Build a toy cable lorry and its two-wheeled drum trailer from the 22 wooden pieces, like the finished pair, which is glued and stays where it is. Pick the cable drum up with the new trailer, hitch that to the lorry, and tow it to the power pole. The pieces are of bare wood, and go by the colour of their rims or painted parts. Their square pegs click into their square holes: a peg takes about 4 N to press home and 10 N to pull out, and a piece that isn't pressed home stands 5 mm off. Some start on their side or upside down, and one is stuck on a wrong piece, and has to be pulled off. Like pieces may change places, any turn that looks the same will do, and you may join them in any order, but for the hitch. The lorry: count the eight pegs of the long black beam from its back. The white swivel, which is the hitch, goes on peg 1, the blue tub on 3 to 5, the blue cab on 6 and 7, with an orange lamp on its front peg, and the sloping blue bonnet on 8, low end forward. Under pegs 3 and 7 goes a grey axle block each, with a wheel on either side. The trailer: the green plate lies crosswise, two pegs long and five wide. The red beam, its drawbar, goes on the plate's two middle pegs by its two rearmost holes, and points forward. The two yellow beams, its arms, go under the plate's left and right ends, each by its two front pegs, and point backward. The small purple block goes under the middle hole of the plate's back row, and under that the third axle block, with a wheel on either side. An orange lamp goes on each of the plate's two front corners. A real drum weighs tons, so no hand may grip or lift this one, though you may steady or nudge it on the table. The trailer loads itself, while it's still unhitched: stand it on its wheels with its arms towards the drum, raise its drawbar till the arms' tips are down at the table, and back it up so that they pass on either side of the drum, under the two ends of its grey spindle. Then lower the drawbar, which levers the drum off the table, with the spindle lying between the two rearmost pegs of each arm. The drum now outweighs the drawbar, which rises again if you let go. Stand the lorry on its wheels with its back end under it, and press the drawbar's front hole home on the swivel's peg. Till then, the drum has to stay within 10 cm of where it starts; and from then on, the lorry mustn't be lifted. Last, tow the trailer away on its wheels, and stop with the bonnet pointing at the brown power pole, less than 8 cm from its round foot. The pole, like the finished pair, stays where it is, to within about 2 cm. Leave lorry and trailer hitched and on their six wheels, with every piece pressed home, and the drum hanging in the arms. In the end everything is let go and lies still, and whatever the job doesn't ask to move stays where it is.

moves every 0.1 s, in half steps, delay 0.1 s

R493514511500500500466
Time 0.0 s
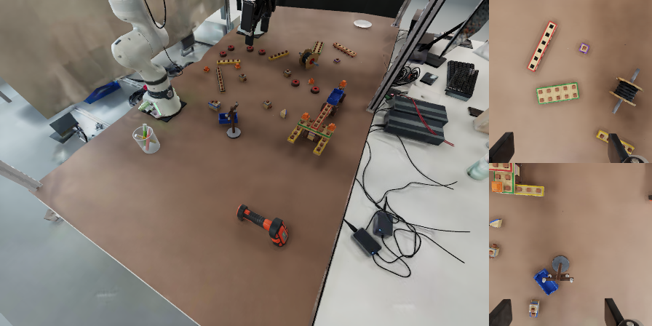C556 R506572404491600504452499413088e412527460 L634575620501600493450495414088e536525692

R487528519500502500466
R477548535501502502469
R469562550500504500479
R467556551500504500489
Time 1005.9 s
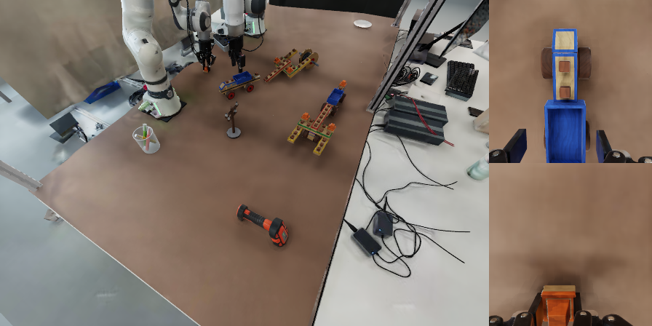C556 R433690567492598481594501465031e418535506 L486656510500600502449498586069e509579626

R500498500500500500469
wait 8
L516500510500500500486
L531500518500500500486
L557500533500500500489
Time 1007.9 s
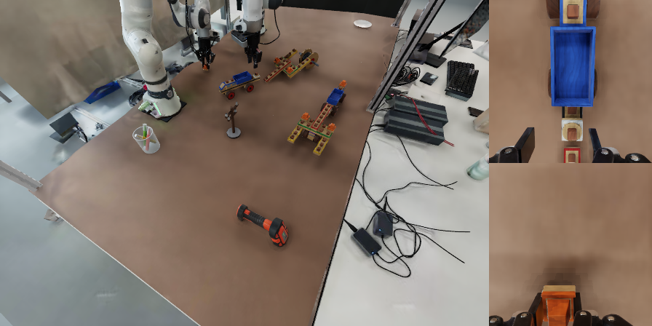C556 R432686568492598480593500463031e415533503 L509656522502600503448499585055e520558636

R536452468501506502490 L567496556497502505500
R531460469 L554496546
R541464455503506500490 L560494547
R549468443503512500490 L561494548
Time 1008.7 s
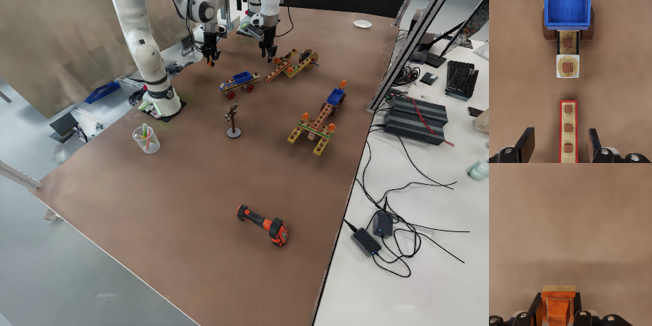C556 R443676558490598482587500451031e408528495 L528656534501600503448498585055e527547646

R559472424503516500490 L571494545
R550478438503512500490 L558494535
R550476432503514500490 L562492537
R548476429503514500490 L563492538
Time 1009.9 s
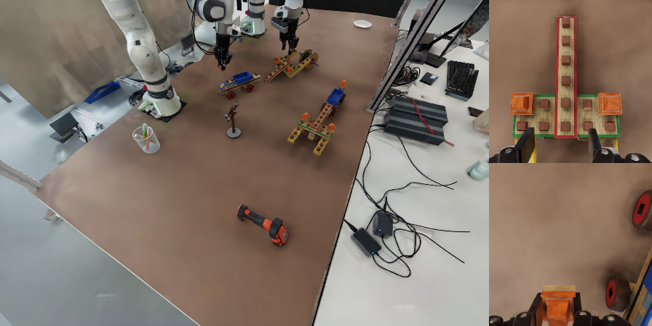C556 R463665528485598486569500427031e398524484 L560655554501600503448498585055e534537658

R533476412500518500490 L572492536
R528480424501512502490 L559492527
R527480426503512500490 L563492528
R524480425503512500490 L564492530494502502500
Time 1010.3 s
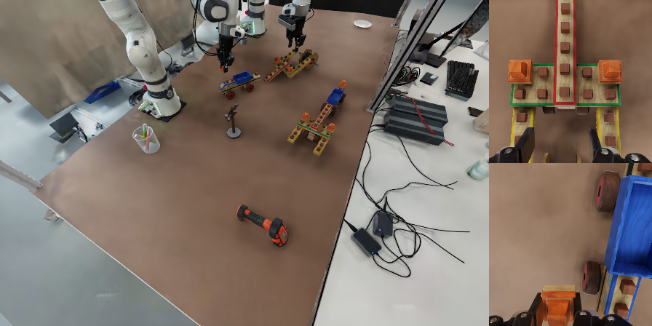C556 R467662519484598487562500422031e395523482 L569655560501600503448498585055e536536661

R524478420500514500490 L574494535494502502500
R519484432500510500490 L559494527
R517488439500510500490 L563492528
R514494442500508500490 L566492529
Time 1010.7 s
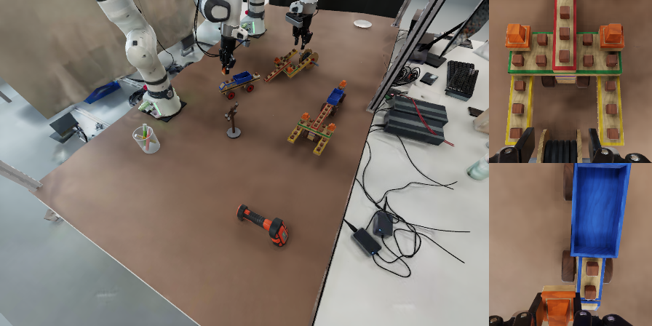C556 R470659510482598489555501416031e393523480 L579655566501600503447498585055e538535664

R514498439500508500490 L574492532496504501500
R512500449 L562492524
R509510461 L565492524496502501500
R505518472 L565494524494502502500
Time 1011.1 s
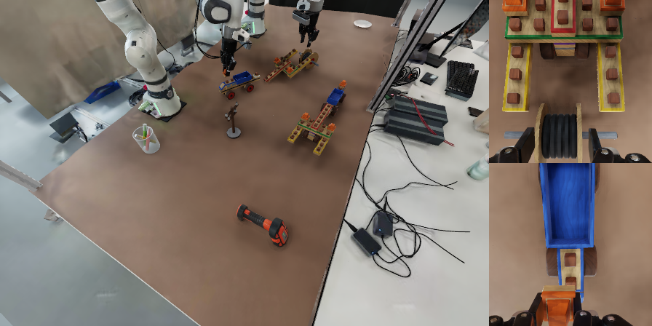C556 R471659504481598490550501413031e392523479 L589654572501600503448498585055e540534666

R506524479 L565494524494502502500
R509522482 L551494517494502502500
R513520484 L544494512496502501500
R517516486 L538494508494504499500
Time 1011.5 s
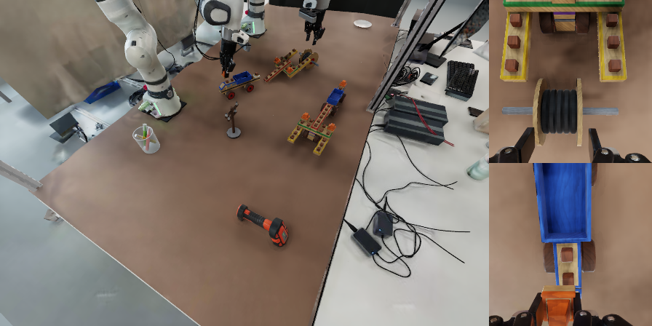C556 R469660503480597490549501413031e392523479 L598654578500600503447498585055e542534668

R520516486500496497490 L534494506494504499500
R520516486500496497490 L532494504
R520516486500496497490 L528492503
R517514486 L526492499
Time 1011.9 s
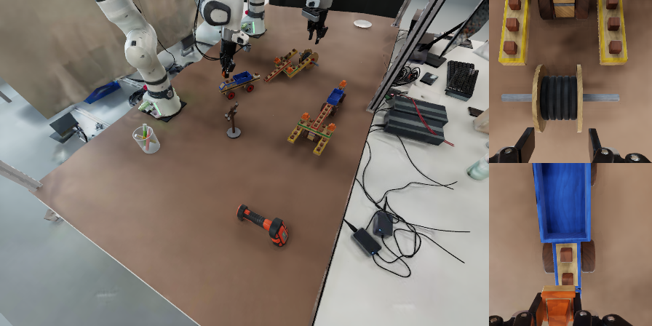C556 R470660503480598490549501413031e392523479 L602654580500600502448498585055e543534669

R512510490 L524492498
R508506494 L523494496
R504500499 L524494498
R501498502 L520494496
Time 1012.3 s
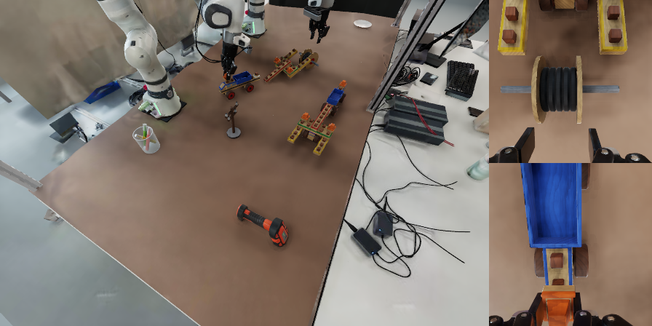C556 R471662501481598490551501414031e394523479 L604654582500600502448498585055e543534669

R503496503 L516494492
R503496503 L511494488
R501496502 L510494487
R501496502 L507494486
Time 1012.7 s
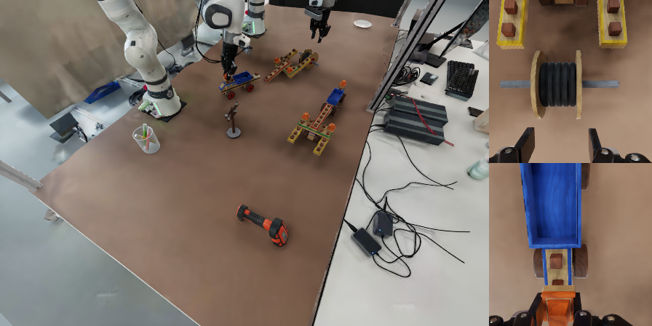C556 R472662501481598490551501414031e395523479 L606654583500600502448498585055e544534670

R500496503 L507494486
L508494488
L506496492
L505498493
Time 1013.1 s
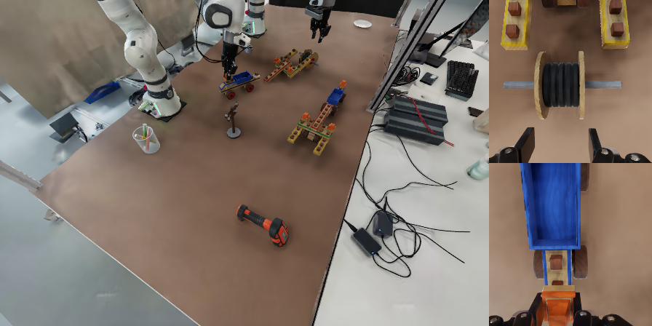C556 R472662501482598490551501414031e395523479 L606653582500600500449500586055e544534670

L502498493
L501500494
L501500494
hold
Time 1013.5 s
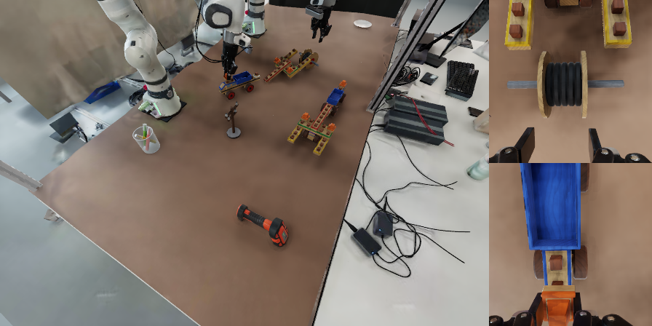C556 R472662501482598490551501414031e395523479 L607653582500600500449501586055e544534670

hold
L500504500
L500504500
L500504500
L500504500
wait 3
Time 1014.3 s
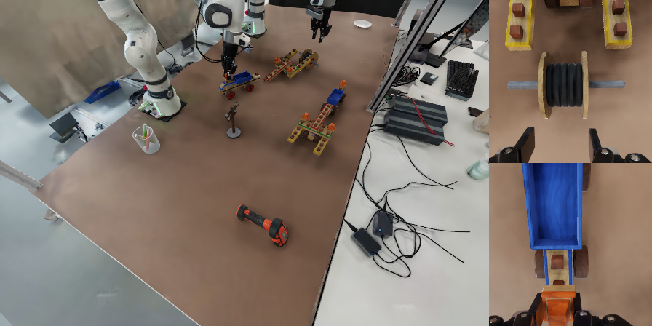C556 R472662501481598490551501414031e394523479 L607653581500600500449500586055e544534669

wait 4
R500504503
R499508506
R499510506
R499512506
R499514506
R500514503
R500514503
R500516503
R500516503
R500516503
R501514504
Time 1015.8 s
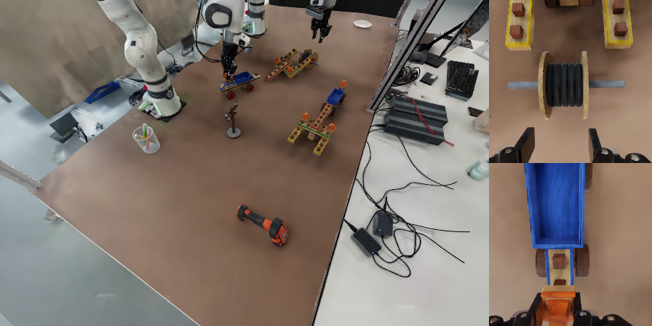C556 R471662502481598490551501414031e395523479 L607653581500600500449500586055e544534669

R503512503
R505508503
R504506502
hold
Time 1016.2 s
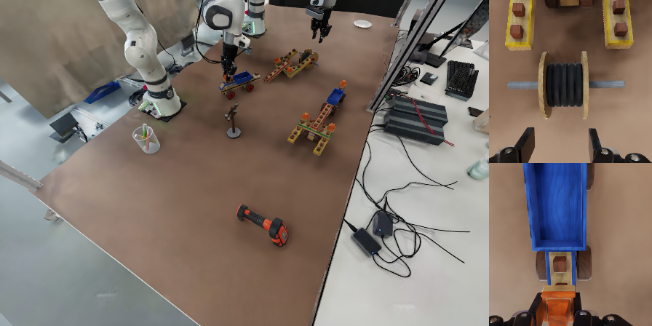C556 R471664502481598490551501414031e396523479 L607653581500600500449500586055e544534669

hold
hold
hold
hold
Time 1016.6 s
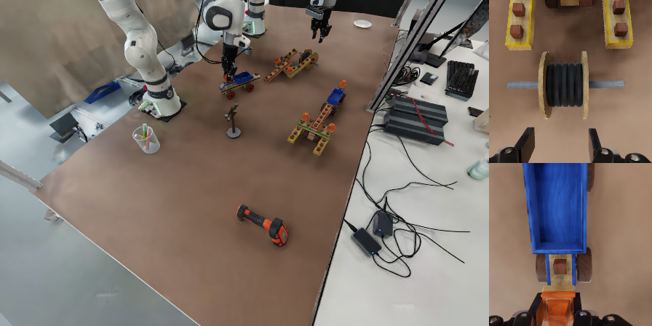C556 R472664502481598490551501414031e397523479 L607653581500600500449500586055e544534669

hold
hold
R502498499
hold
R502500499
hold
hold
R502502499
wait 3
R500504497
R500504497
R500504497
R502504499
R502504499
R502504499
R502504499
R502504499
R501504502
R501506502
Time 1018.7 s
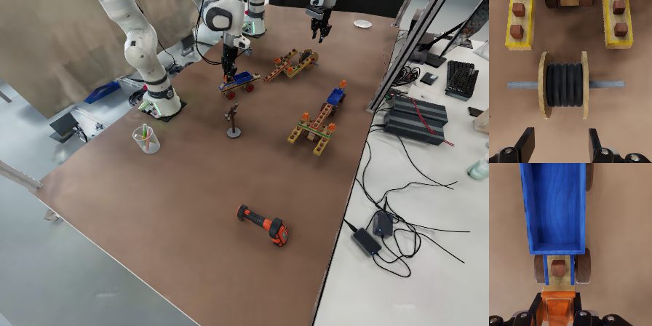C556 R472665502481598490551501414031e397523479 L607653581500600500449500586055e544534669

R501506502
R500506500
R500504500
hold
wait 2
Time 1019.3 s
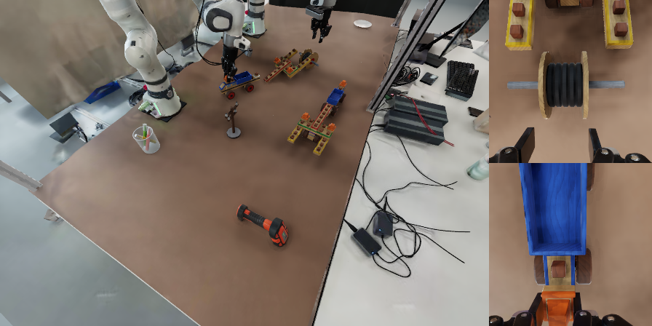C556 R472666502481598490551501414031e398523479 L607653581500600500449500586055e544534669

hold
R502500499
R502502499
R502504499
R500506500
R500506500
R500508500
R497512500
R496516498
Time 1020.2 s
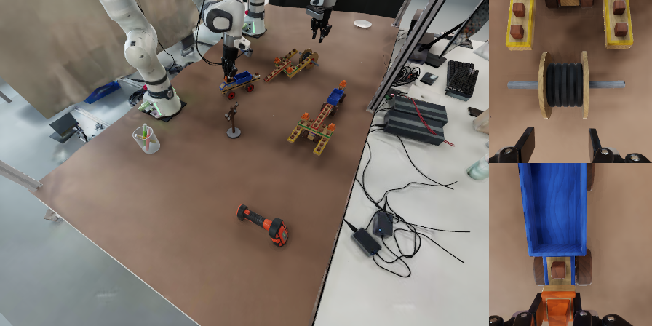C556 R472666502481598490551501414031e398523480 L607653581500600500449500586055e544534669

R493520498
R493526498
R490528498
R489530496
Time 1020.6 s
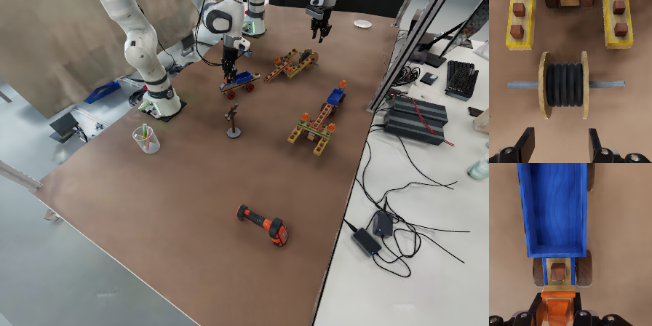C556 R472668502482598490551500414031e399523480 L607653581500600500449500586055e544534669

R490526498
R489526496
R487526497
R487526497
R489522496
R490516498
R492512496
R493506498
R496502498
R496498498
R496494498
R496490498
R496488498
R496484498
R496484498
R496484498
R496484498
R496484498
R496484498
R500486500
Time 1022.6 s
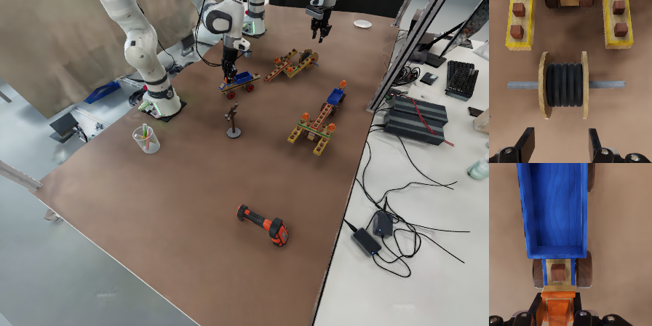C556 R472667502482598490551500414031e399523480 L607653581500600500449500586055e544534669

R501490502
R500494503
hold
hold
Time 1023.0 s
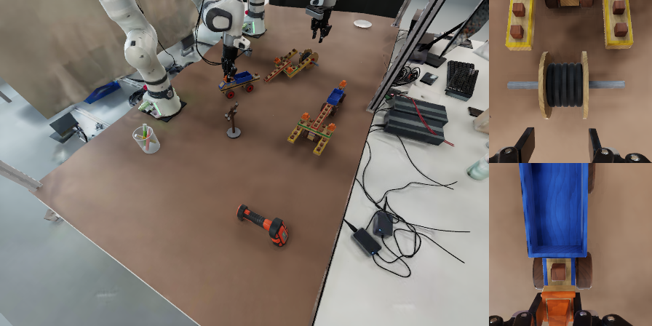C556 R472666502481598489551500414031e397523479 L607653581500600500449500586055e544534669

hold
hold
hold
hold
hold
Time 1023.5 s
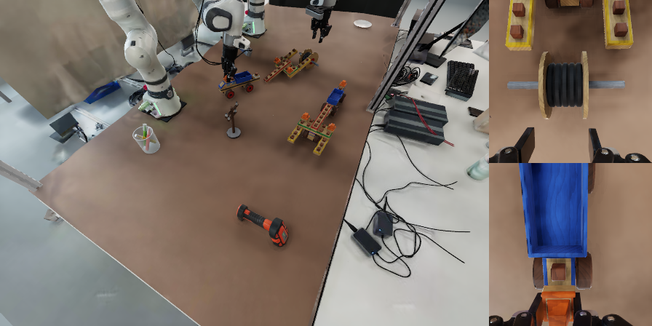C556 R471666502481598490550500414031e397523479 L607653581500600500449500586055e544534669

hold
hold
hold
hold
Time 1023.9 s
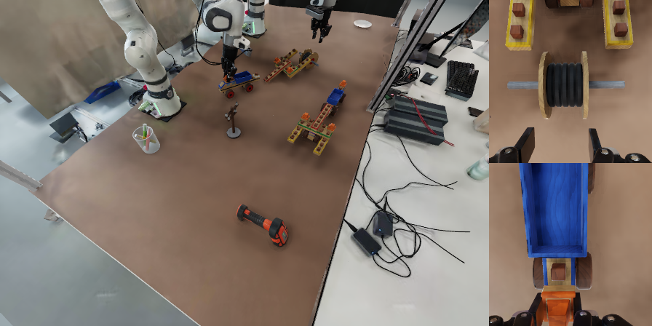C556 R471666502481598490551501414031e397523479 L607653581500600500449500586055e544534669

R500510500 L486504493
R499518498 L473506483
R499518498 L449510470502500499500
R502518499 L431512458502500496500
R502516499 L442512465
R504514499 L438514460
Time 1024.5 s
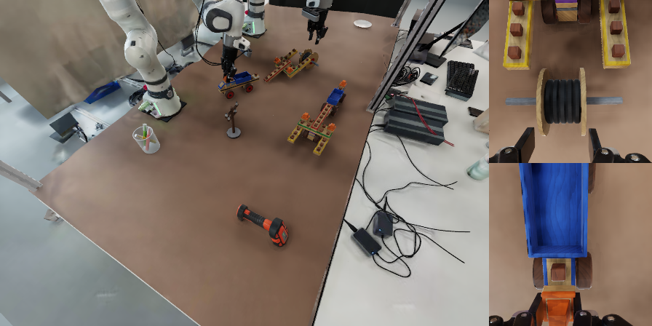C556 R471666502480598490551501414031e398523479 L599654578500600501449499586055e542534668

R504512499 L440516459501498494500
R504512499 L437518453501498494500
R504512499500502497514 L430520447501498492500
R503510497499502498514 L426524442499500493500
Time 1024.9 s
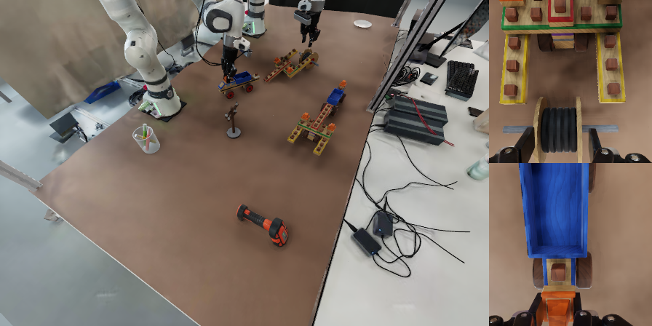C556 R471667502481598490551501414031e399523480 L587655572502600503449498586055e539534666

R500508497499502498514 L427526441501500494500
R499504496499502498507 L427530438501500494500
R498504494 L431530436501498494500
R496502495 L432530431499498493500
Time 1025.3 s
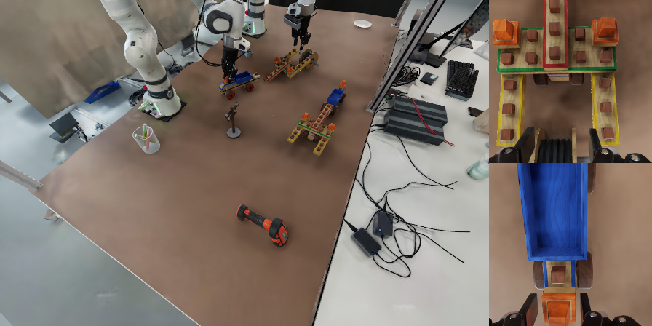C556 R472668502481598490551501414045e399523480 L575657567504600504449498586055e536535664

R497490497 L431528427498498494500
R503476500 L432528424499500496500
R506464501 L432528424499500496500
R507448502500502497508 L432530424
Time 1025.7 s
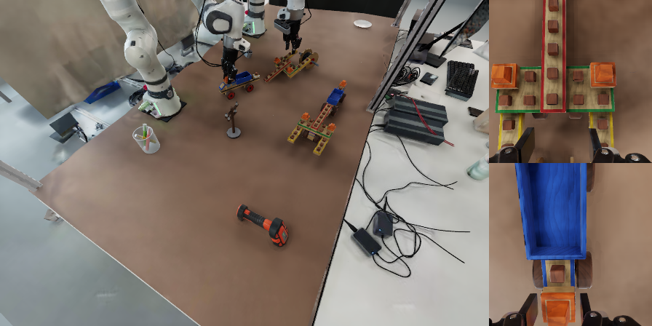C556 R472668502482598491551501414045e399523480 L563659560506600505449499586055e533536660

R505434503502502496508 L430530426501498494500
R503426503503502495506 L431530427503498495500
R496436501508500488500 L428530427503498495500
R487448500512500483500 L426528427503498495500
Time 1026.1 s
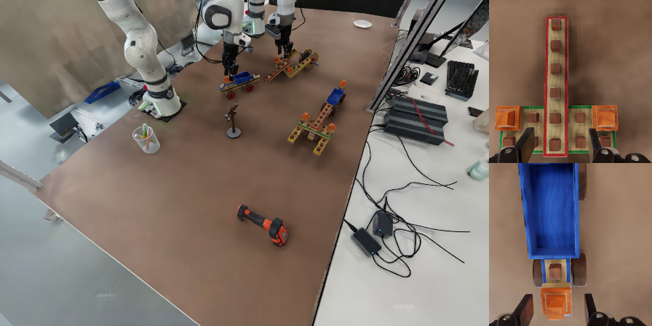C556 R474662502486599491550499413053e394523479 L551662553508600505449500586055e530539655

R477462498515498480500 L427528428
R475474498516498479500 L428528430503500495500
R476480499516496479500 L436528433
R478484502513496481500 L446528438
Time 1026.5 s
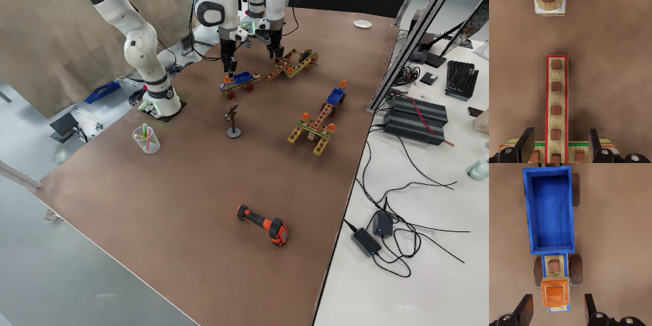C556 R474657501496600497548499413053e383523477 L538664545510599506449500586055e527544649

R481486505511496485500 L465524449
R484494508508496491500 L473524455503498497500
R486500512508496494500 L478522458
R490506513507496496500 L478520461
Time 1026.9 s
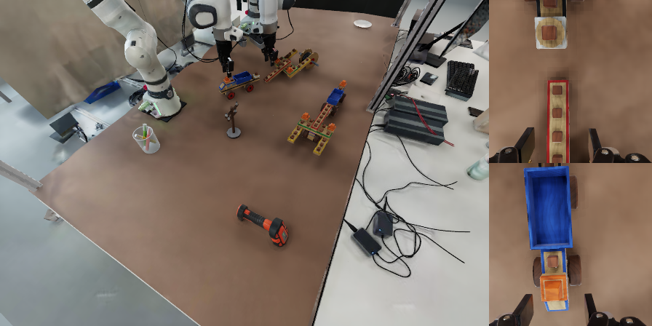C556 R473657500502600499548498412053e377524476 L532666541511599507449500586055e525547645

R493506514507494499500 L478520464
R493506514507494499500 L480520467
R496504514506494501500 L487518472
R496502514506496501500 L492522475
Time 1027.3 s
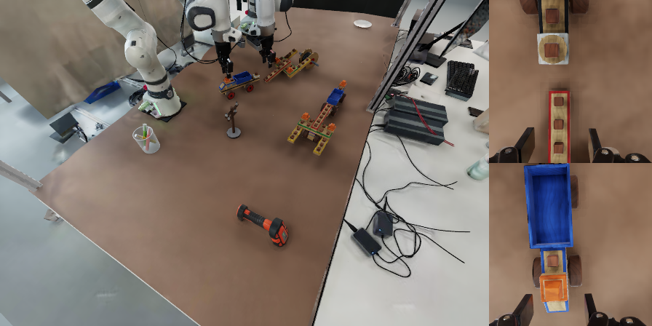C556 R472658500503600500548498412053e376524476 L529667539511599507448499586055e524549643

R494500515506496501500 L496526477
R496500514506496501500 L498532478
R496500514506496501500 L498530478
R496500514506496501500 L498526478
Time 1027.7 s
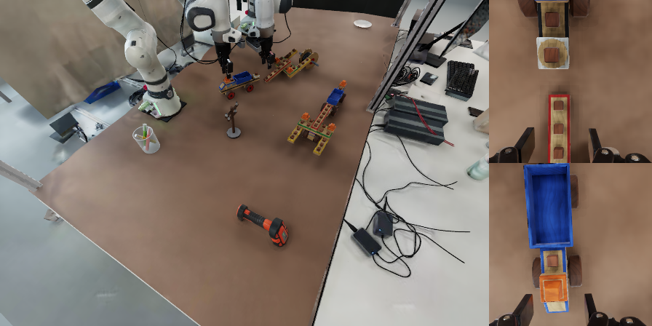C556 R472658500503600500548499413053e376524475 L529669538511599508448499586055e524550642

R496498514 L498520478
R498498510 L498516478
R498498504 L498514478
L498514478
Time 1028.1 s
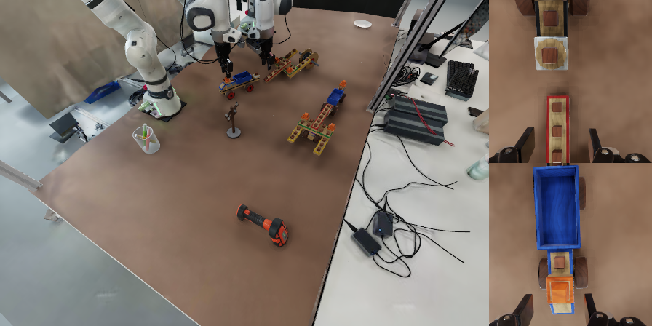C556 R472658502503600502550500413053e376524475 L528670538511599509448499586055e524551641

L499514480
L500512484
L501506489
L503502495
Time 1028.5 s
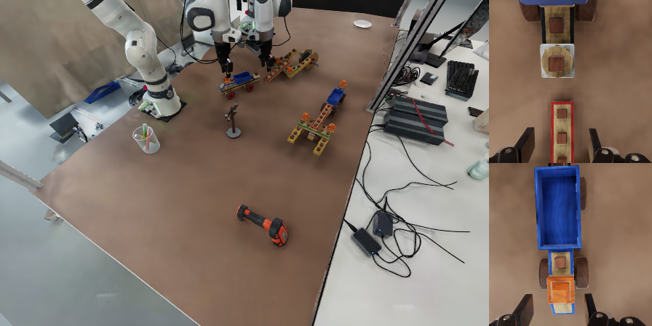C556 R472658502503600502550501413053e376524475 L528671536511599508448499586055e523553640

L503498497
L503496503
L501496504
L501496504
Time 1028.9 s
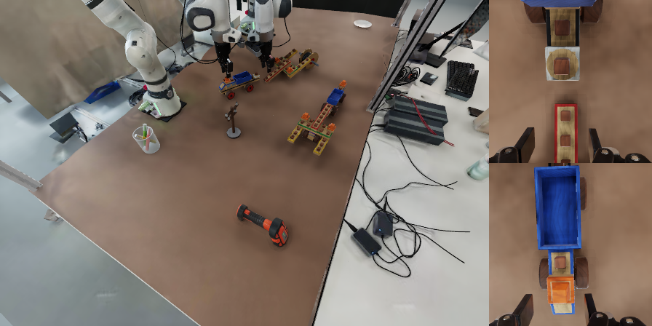C556 R472658502503600502550501413053e376524475 L528672535512599508448499586055e523554639

L499496506
L499496506
L499496506
L501496504
L501496504
L499496506
L499496506
L499498506
L499498506
L499500506
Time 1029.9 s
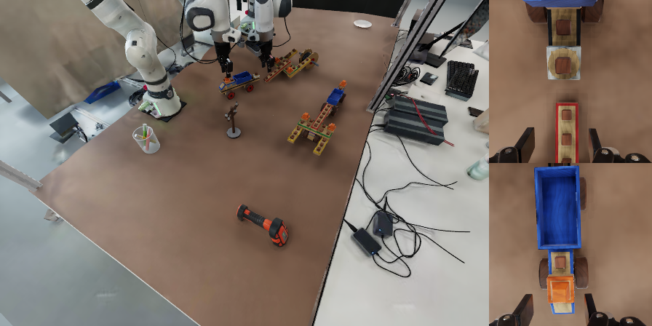C556 R472658502503600502550501413053e376524475 L528671535512599507448500586055e523554639

L499500506
L499502506
L498500504
hold
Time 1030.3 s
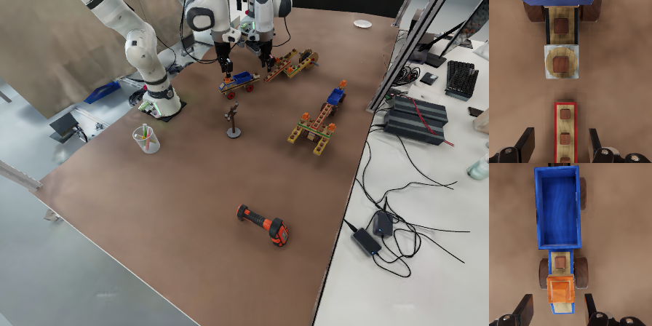C556 R472658502503600502550501413053e376524475 L528671536512599508448499586055e523553639

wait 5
R501514502 L503514500
R501526502498498501500 L504528502
R503538503 L507542502
R505546503 L507552499499500498500
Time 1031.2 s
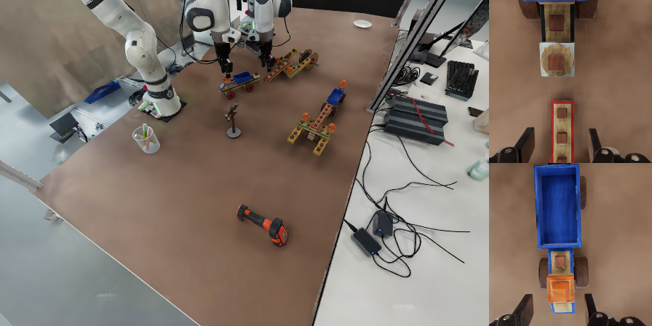C556 R471659502503600502550501413053e377524475 L528672537512599509448499586055e523553639

R507550505 L508556491
R508550504 L507558486
R508546504 L507556484
R508544504 L507554484
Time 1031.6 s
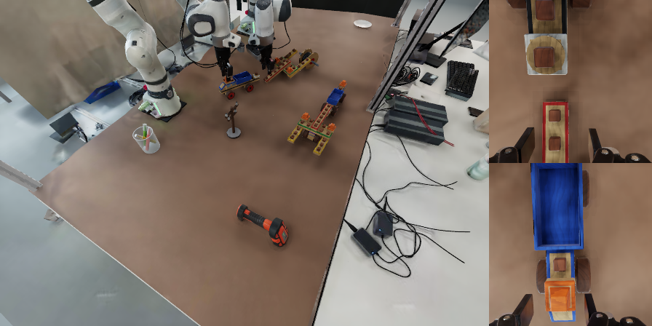C556 R471665502503600502550501414053e383523476 L529679539512599510448497585055e524555638

R507540502 L506550482
R507536502 L506546482
R507528502 L506536482
R507524502 L506532482
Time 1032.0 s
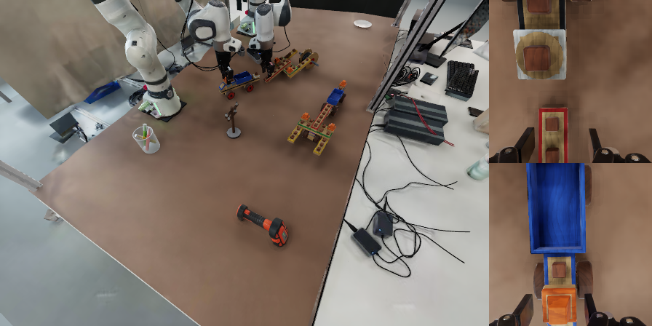C556 R471669502502600502550501414053e387523477 L530683539512599510448497586055e524557637

R508522501 L506530482
R508518501 L505528481
R507518499 L503530482
R507518499 L503530482
